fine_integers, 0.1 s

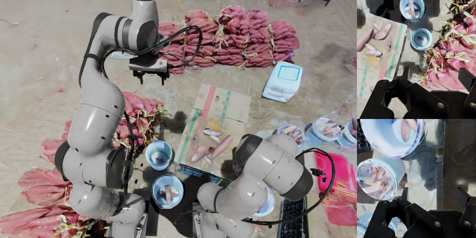R 318 -466 394, 0 -28 -96, 37 89 -26, 89. L 473 99 918, -8 0 -100, 0 100 0, 89. Camera -106 -26 1547, 54 0 -84, 4 -100 2
31832,-46631,39444,5788,30005,-4266,8860,47295,9875,91814,-55,-30583,1,8880

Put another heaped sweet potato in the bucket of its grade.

34898,-43154,39627,6833,28802,-4208,8834,47288,9872,91822,-29,-30586,-6,8880
